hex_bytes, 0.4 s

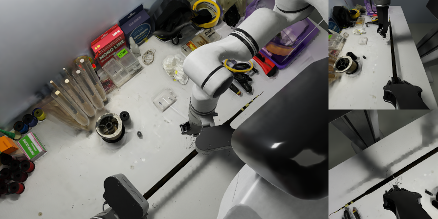R 88 790 196, 2 100 -8, -98 0 -22, 0. L -61 776 11, 31 91 28, 66 0 -75, 15. Camera 850, 0 95 32, 100 0 0

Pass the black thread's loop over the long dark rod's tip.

7C783F901800800800FFF77D7EE929800800800FFF
